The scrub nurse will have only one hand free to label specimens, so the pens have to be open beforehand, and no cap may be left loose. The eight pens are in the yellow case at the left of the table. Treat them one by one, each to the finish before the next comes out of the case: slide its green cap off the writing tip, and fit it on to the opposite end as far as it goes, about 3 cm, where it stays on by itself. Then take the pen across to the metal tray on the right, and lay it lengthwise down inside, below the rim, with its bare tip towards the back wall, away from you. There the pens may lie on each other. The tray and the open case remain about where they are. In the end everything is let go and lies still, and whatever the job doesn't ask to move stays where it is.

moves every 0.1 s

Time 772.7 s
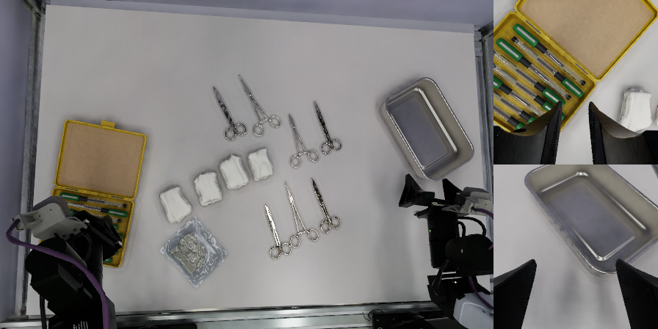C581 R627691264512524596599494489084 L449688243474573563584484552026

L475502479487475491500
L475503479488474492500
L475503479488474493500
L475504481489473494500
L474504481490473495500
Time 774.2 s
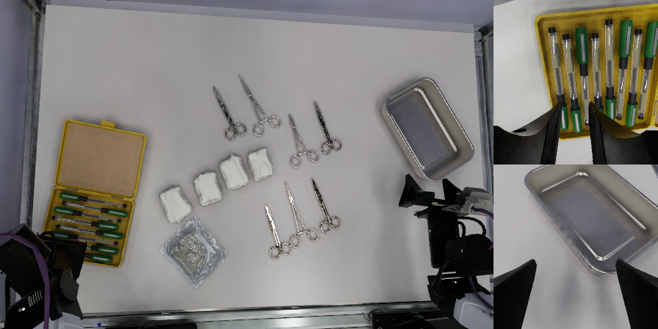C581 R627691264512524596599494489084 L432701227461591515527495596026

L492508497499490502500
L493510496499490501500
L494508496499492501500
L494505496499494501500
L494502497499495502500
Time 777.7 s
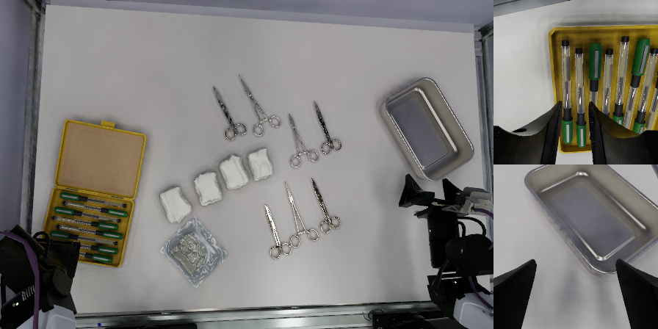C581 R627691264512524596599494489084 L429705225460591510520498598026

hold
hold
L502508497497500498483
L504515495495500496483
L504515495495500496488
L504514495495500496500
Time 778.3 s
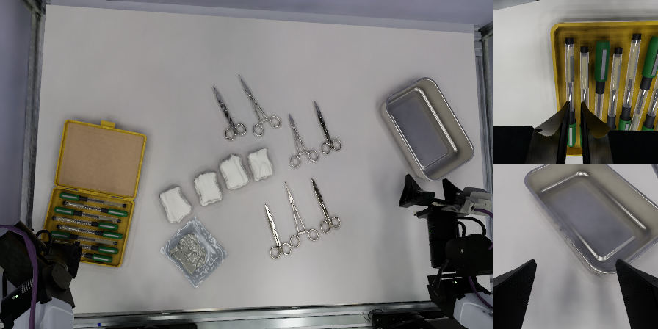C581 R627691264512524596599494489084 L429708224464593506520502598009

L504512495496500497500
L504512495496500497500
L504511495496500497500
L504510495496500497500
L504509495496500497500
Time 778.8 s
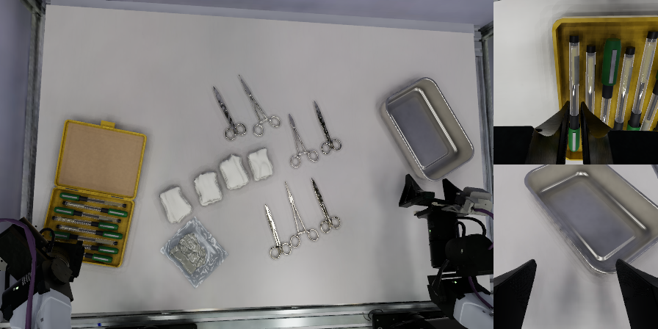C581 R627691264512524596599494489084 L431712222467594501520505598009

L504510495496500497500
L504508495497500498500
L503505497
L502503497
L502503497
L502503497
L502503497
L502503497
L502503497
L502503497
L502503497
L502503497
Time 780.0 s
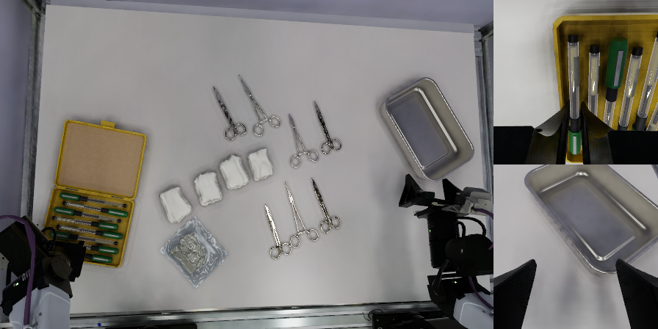C581 R627691264512524596599494489084 L431714222469595499520507598009

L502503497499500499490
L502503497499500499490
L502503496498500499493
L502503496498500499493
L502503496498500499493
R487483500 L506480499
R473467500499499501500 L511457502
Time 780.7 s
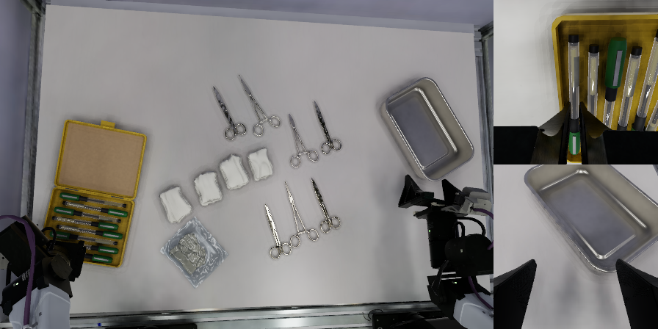C581 R625691264512525596599494490084 L431713222470595499520508598007

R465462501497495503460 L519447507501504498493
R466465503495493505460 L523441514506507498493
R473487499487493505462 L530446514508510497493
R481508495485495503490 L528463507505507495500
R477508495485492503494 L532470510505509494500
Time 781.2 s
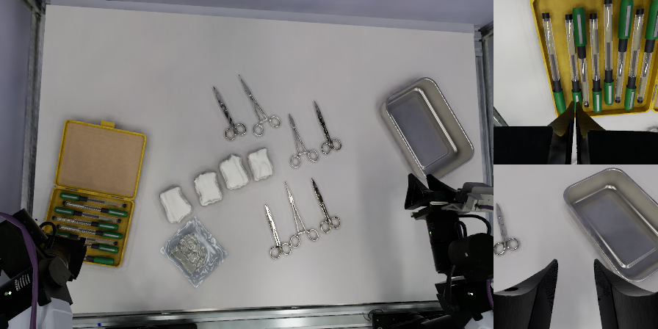C581 R614680264503529596600498498037 L437697227471595506529503596000

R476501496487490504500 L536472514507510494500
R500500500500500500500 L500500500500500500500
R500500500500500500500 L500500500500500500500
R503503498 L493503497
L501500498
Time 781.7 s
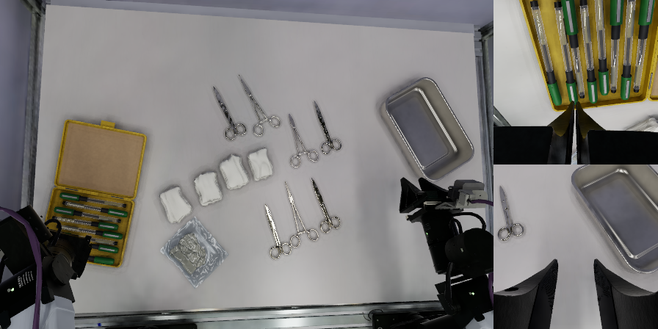C581 R612682263499536593600499501037 L440697228473596507532502595000

R500496502 L503498499
R501496502 L503498499
R501496502 L494501495502499503526
R501496502 L485503492503496504526
R501496502 L485502492503496504522
R501496502 L481501493505496506500
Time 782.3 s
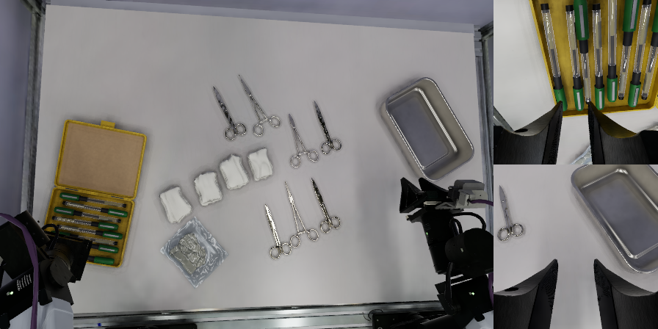C581 R612682263499536593600499501037 L438700226473596506529502596025

R500496502 L482500496506497507500
R500497502 L482501495505497507500
R500497502 L485499497504498506500
R500497502 L487499500504498506500
R499497502 L490500500504499506500
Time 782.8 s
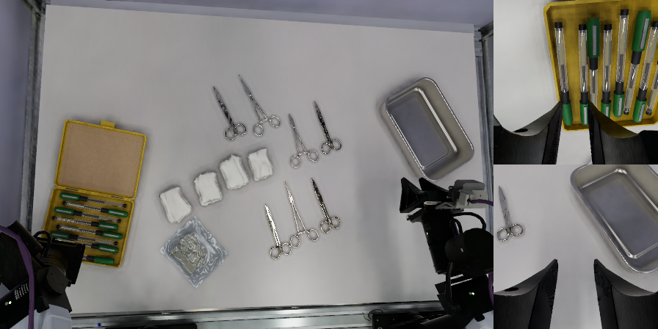C581 R612682263500536593600498501037 L434702224469595508525500597025

R499497502 L491502499504498505500
R500497501 L490502499504498505500
R500497501 L489501500505498506500
R500498501 L489500500505498506500
R499498501 L491498501504499505500
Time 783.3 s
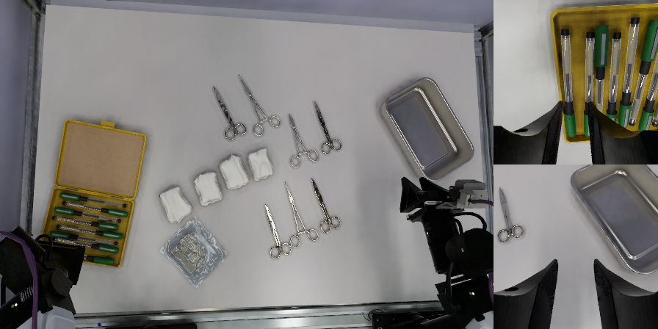C581 R612682263500535594600499501037 L432706223466594509522499597025

L492495502503499504500
L493493503503500504500
L495494501502500504500
L495494501502500503500
L496494500502500503500
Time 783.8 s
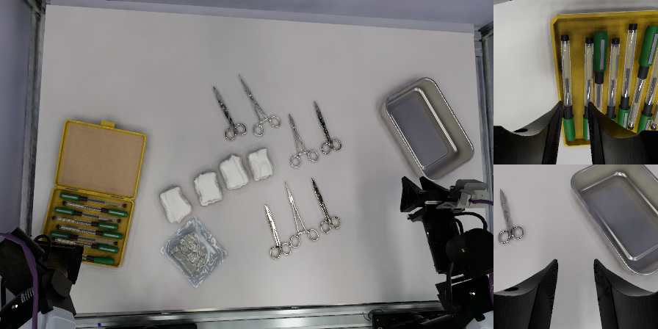C581 R612681263500535594600499501037 L431705223465593510522498598025

L497494500
L498496500
L499498500
hold
hold
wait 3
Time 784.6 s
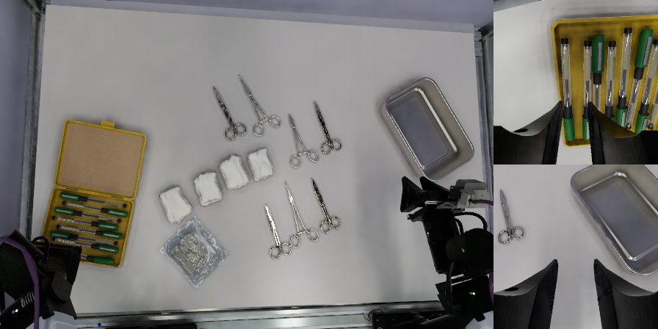C581 R612681263500535594600499501037 L430704224462592511522497597025

L502506498498500498481
L503511496496500497481
L504515495494500496486
L504518494493500495500
L504517495493500495500
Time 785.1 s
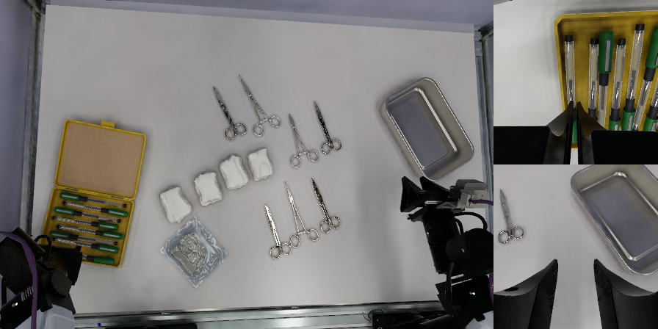C581 R612681263500535594600499501037 L431707222465593508522500598001

L504516495494500495500
L504513496495500496500
L504512496495500496500
L503508498497500497500
L503506500498500498500
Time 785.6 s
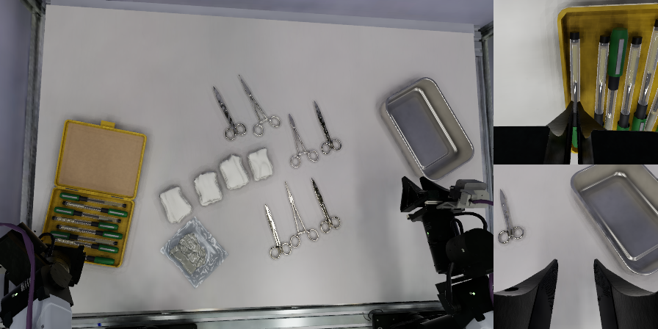C581 R612681263500535594600499501037 L432711221469595502522505597001

L503504502
L503504504
L503504505
L503504506
L503504506
L503504505
L501496508502499501500
L498488511505499503500
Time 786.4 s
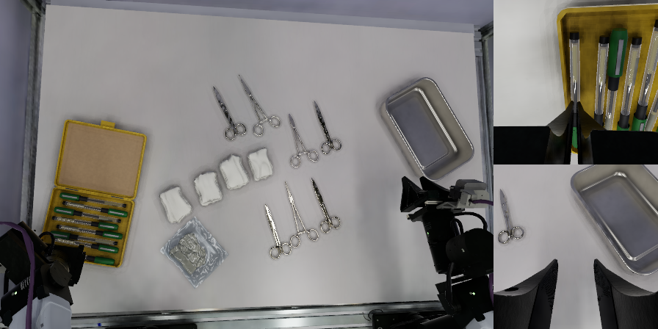C581 R612681263500535594600499501037 L432711221469595502522505597001

L496481513508498505524
L494475514511497506524
L495478513509498505518
L497485510507498503500
L499493508503498501500
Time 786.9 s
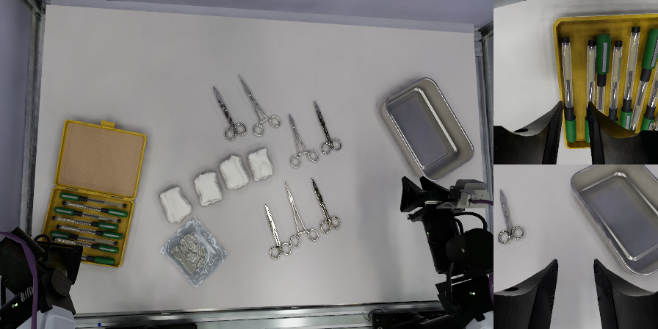C581 R612681263500535594600499501037 L430706223464593508522500598024

L500495507503498500500
L500495508503498500500
L499495507503498500500
L499495507
L499495507
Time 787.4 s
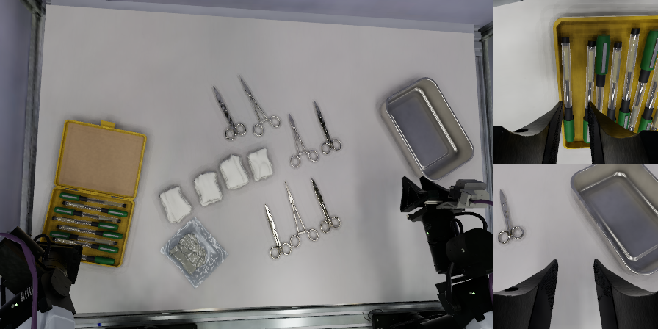C581 R612681263500535594600499501037 L430706223464593509520499598024

L499495506
L500497504
L501499502
L502500501
hold
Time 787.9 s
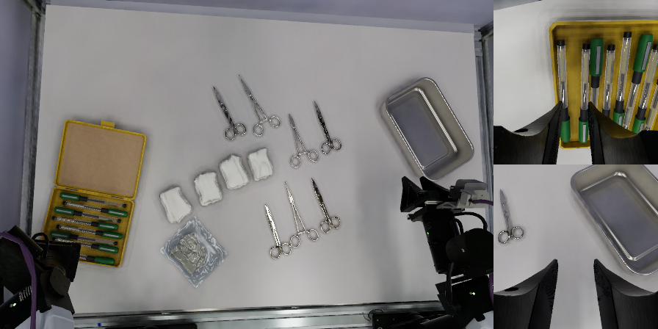C581 R612681263500535594600499501037 L430705225463592510519497598024

hold
hold
hold
L500501497499500500482
L500502493499500499482
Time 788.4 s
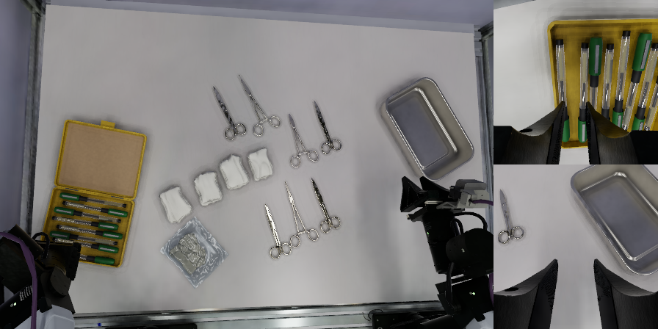C581 R612681263500535594600499501037 L430705225463593510520497598020

L501507492497500498487
L502513490495501496500
L503512491495501497500
L504516490493501496500
L504517489493501496500
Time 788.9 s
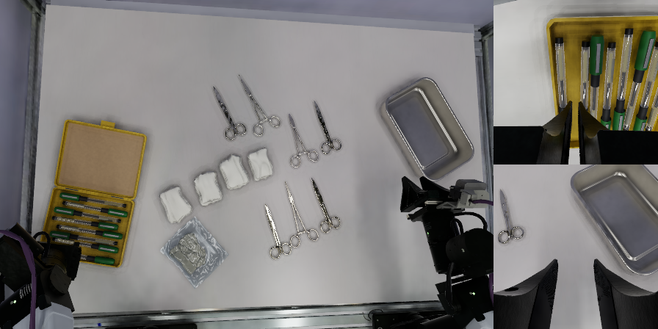C581 R612681263500535594600499501037 L430706225465593509520498598004

L504518488492501495500
L504516489493501496500
L504515489493501496500
L504514489494501496500
L504515489493501496500
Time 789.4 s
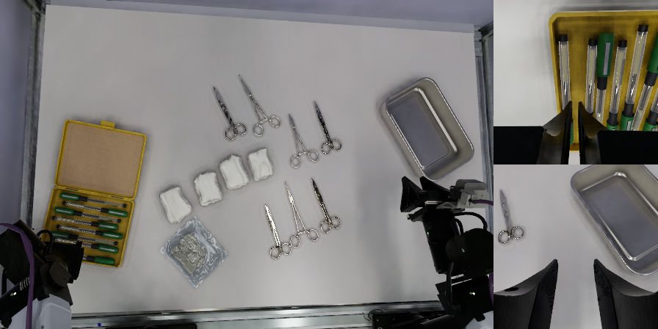C581 R612681263500535594600499501037 L431710223469595505520502598004

L503513489494501497500
L503511490495501497500
L502508491496501498500
L502507491496501498500
L502507492496501498500
L502507491496501498500
L502507492496501498500
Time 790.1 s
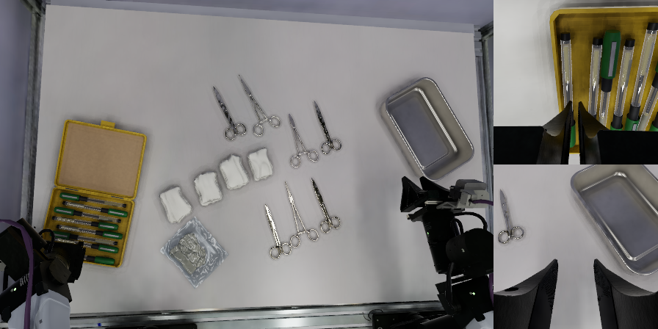C581 R612681263500535594600499501037 L432711223470595503520504598004

L501505493
L501505493
L502504494
L502504494
L502504494
L502504494
L499496497501499502500
L497488500504499505500
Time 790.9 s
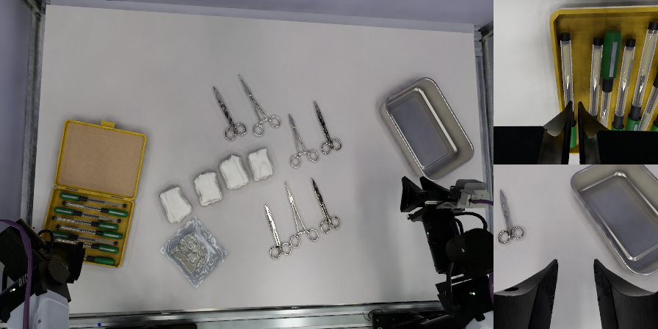C581 R612681263500535594600499501037 L432711222471596503521504598004

L497487500504499505500
L497486500504498505500
L498492498501498503500
L500499496499498501500
L500500496
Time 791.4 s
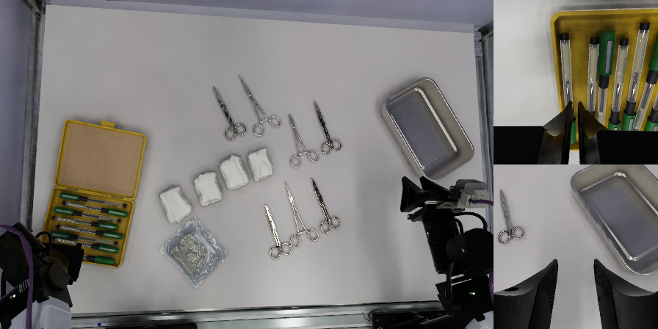C581 R612681263500535594600499501037 L431709223469595505521501598004

L499500497
L499500497
L499500497
L499500497
L499500497
L499500497
L500500497
L500500498
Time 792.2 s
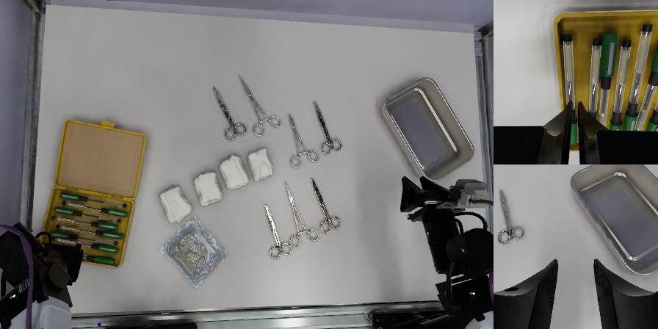C581 R612681263500535594600499501037 L431709222468595504521502598004

hold
hold
hold
hold
L502504499498500498500
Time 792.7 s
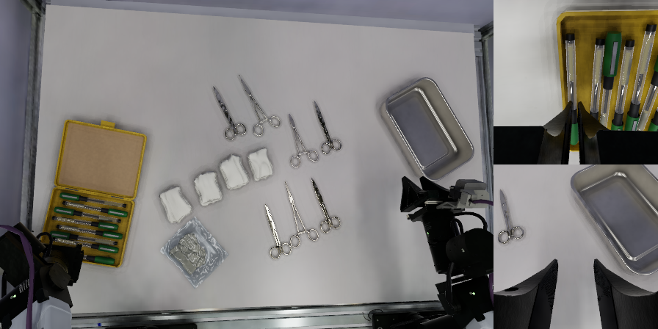C581 R612681263500535594600499501037 L431709222468595504520503598004

L503508497497500497500
L503508497497500497500
L503510497496501497500
L503510497496501497500
L503509497497501497500
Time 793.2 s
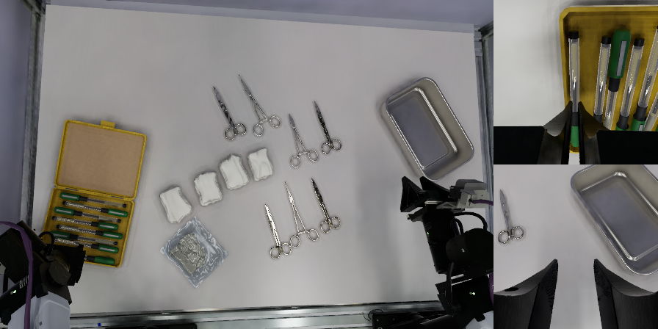C581 R612681263500535594600499501037 L432711221470595501520505598004

L502506498498501498500
L502506498498501498500
L503506500
L503506502
L503505504
L504505506
L504505507
